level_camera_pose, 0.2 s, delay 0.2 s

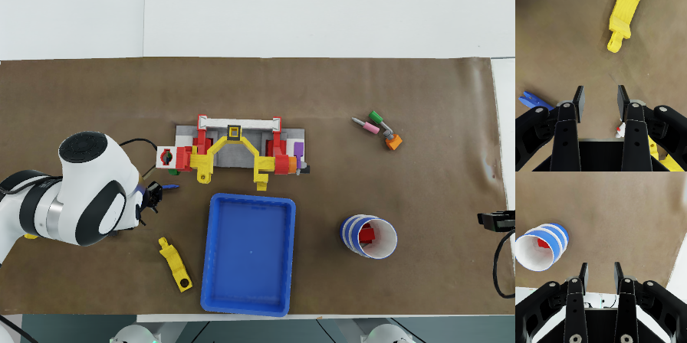R 457 550 -26, 0 100 -1, 100 0 10, 36. L -294 748 -30, -6 93 -35, -59 -32 -74, 40. Camera 858, 0 99 12, 100 0 0
R614638243500600499600500510036 L427687243494593465441468426040

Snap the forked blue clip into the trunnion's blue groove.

L419689254535593487481494402040
